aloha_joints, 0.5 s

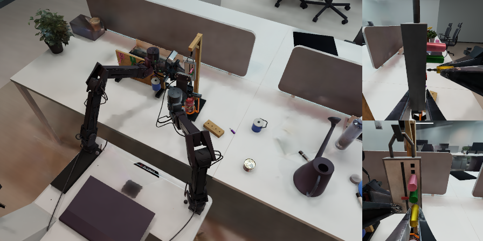R joints 48 91 61 31 40 -2, 411 -35 299, 99 12 -3, 12 -99 2, 10. L joints -16 114 86 26 67 3, 452 7 283, 11 -99 -1, -99 -11 3, 18. Camera -399 -448 1189, 53 30 -80, 49 -87 0
[-0.279, 1.986, 1.504, 0.450, 1.168, 0.047, 0.20, 0.839, 1.587, 1.057, 0.542, 0.707, -0.029, 0.12]

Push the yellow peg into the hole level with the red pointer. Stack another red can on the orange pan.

[-0.277, 1.984, 1.501, 0.456, 1.159, 0.041, 0.00, 0.824, 1.610, 1.088, 0.536, 0.681, -0.027, 0.00]
